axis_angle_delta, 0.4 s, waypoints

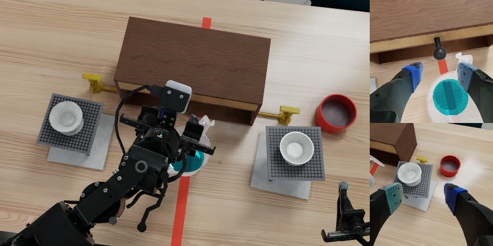R 224 -270 252, 83 23 -51, 26 -97 0, 47. L 329 20 138, 70 -14 -70, -20 -98 -1, 41. Camera 66 -31 899, 31 5 -95, 16 -99 0

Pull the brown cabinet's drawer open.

right position: 0.0 0.0 0.0; rotation: 0.94 -0.04 -0.34 0.1; gripper: 4.8
left position: 2.1 -0.4 -2.6; rotation: -0.37 0.57 0.73 0.9; gripper: 0.7
